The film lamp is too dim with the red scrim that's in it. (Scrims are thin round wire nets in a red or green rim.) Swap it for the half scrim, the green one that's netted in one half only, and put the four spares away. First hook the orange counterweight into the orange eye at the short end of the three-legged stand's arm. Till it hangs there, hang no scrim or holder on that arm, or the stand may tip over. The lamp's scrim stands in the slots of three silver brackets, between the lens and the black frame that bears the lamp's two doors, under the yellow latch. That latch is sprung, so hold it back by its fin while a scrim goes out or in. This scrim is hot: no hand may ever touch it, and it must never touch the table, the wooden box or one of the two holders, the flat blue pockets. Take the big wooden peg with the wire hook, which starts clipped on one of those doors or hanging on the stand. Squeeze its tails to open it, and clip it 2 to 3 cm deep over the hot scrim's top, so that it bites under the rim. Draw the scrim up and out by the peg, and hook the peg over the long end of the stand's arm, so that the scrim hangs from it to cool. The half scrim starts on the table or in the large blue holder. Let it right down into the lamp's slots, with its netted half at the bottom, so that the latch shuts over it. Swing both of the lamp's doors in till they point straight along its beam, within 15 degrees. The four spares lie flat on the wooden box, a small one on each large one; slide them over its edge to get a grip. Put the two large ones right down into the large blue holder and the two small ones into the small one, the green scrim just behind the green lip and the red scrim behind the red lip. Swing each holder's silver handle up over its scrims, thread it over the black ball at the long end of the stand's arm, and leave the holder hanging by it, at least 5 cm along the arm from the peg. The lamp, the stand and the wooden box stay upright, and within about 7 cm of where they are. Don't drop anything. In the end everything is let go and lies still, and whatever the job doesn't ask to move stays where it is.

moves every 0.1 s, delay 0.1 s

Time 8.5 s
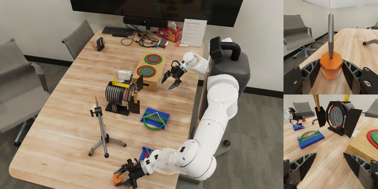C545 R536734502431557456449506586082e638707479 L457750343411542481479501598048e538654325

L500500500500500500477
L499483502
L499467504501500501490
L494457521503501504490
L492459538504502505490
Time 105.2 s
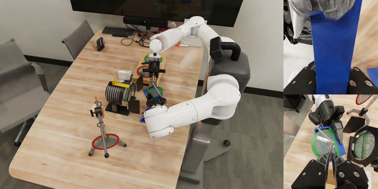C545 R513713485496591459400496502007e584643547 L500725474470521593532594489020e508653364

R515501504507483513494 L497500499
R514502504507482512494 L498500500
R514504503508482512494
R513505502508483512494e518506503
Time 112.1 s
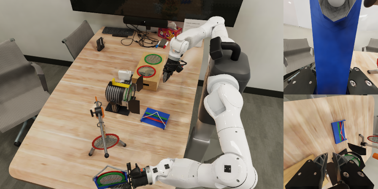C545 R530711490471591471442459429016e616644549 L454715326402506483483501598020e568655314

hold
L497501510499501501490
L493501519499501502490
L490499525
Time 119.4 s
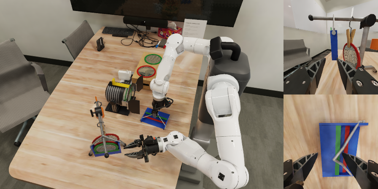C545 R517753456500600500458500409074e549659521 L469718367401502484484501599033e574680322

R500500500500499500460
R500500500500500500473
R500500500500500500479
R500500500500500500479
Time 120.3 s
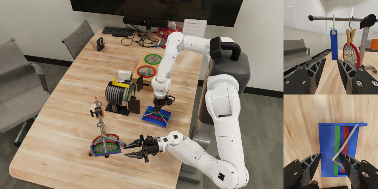C545 R519747455499600499461499408054e550656524 L469718367401502484484501599033e574680322

R501490499494480508490
R501491500493474510490
R502492500493472510490
R501492501494472510490
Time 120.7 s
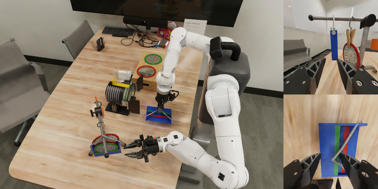C545 R519744455489599488494487401054e556653531 L469718367401502484484501599033e574679321

R499493501496471510490 L513495505497508503500
R498494501497471510490e518501514 L526490511494517507500
R498494501498471509490e517503512 L531491515489521508500
R498495501499472508490 L531491517486522508500
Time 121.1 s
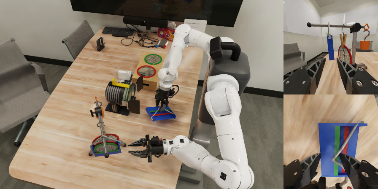C545 R519741455483595476540484410054e563651537 L476714370400493500500506600033e573671318

R495495502500472507490 L529494520484523507500
R493496504501471507490 L527496523482524506500
R491496506502471506490 L524497526481523506500
R492496507503471504490 L522499530480523507500e464471503
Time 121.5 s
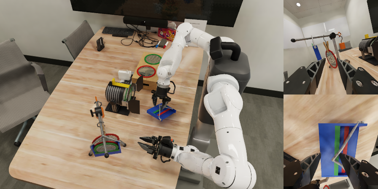C545 R518740455486594468577490437054e565648538 L489711380408487536531531590033e565656315

R489494507504471503490e482468487 L521501533479522507500e457473509
R487493508504471503490e479465482 L520503535478522507500
R485492511505471501490 L519503544479522507500
R486491512506471499490 L520506546478521508500
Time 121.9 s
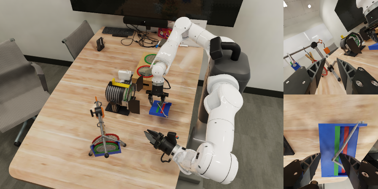C545 R515738458498595468597494476054e558637533 L498711395426493567551560562033e548645318

R484488512505471497490 L520507550479520509500
R484487512504472495490 L519508553479519509500
R482486513504475494490 L517508555481516510500e494504503
R483485513504477492490 L517509555482515511500e490511506
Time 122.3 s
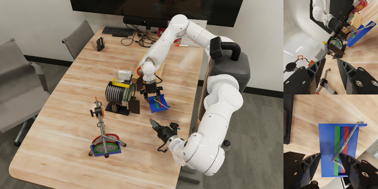C545 R511733462518596477597487520054e549629522 L507716416448511585553582522033e538641324

R484485512503480492490 L513507550486510511500
R486486510502483492490 L515508550487509511500
R491493506501491496490 L516509546489508509500
R495498501 L515508543490507508500
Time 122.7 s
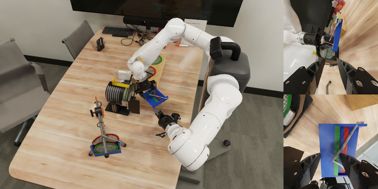C545 R506728467534593488585475545054e542629511 L512720436457523588540592495033e529645331

L509505525495504504500
L505499509
hold
hold
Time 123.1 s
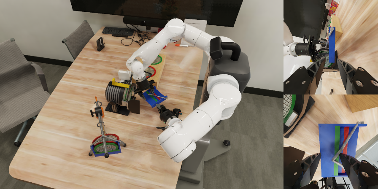C545 R505727467534593488585475546054e542629510 L516722444460526588534593488033e521648339

hold
L495504510
L491507519499500500500
L490507524
L490508524
L489508524
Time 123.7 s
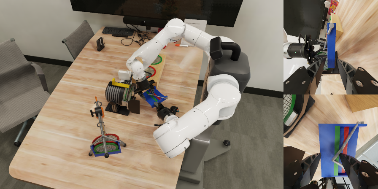C545 R505727467534593488585475546054e542629511 L512724451460527588535593487033e517651345

L489507524
L489506523
L490506522
L491506520
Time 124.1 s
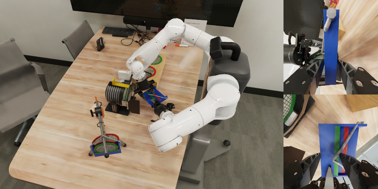C545 R505727467534593488585475546054e542629511 L508727461460527588535593487033e513655352

L492506518
L494505513
L495503510
L497502505499500500467
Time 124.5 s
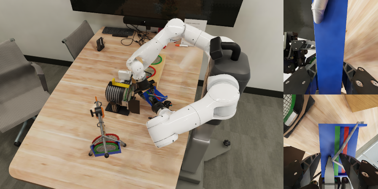C545 R505727467534593488585475546054e542629511 L505729467460527588534593487033e511658358

L499500502499500500467
L500501500499500500480
L500501500500500500480
L500501500500500500480
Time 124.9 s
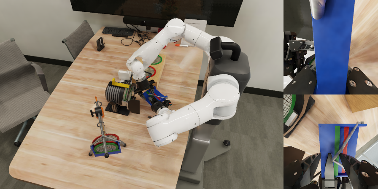C545 R505727467534593488585475546054e542629511 L505729468460527588534593487020e511658359

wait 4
R500500499500500500516
R500500499500500500516
R500500500500500500512
hold
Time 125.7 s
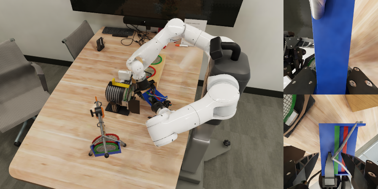C545 R505727466534593488585475546068e542629511 L505730468460528588534593486020e511658359

hold
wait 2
R494485503
R488470505
R484464509499506502460
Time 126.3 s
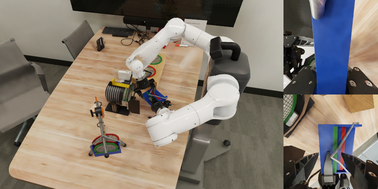C545 R505725467535593488585474546069e542629511 L505730468460528588534593486020e511658359

R487468514499512502460
R492476523499523502460e519479519
R496483528498531502465e525481527
R499488532498533501478
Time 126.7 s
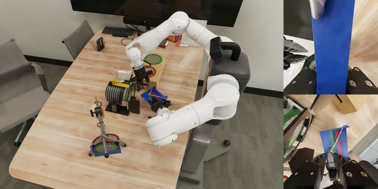C545 R500711474528594478595477523013e548621517 L505730468460527588534593486020e511658359

R499489528496533501500
R499490526496532500500
R500491526496532499500
R500493524495532499500
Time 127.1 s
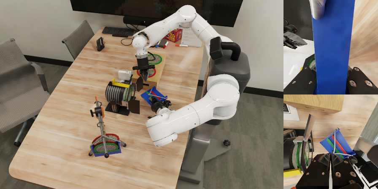C545 R499707487512592464594478475000e562619530 L505730468460527588534593486020e511658359

R500494524495532499500
R500496523495532498500
R499496522494532498500
R499497522494532498500
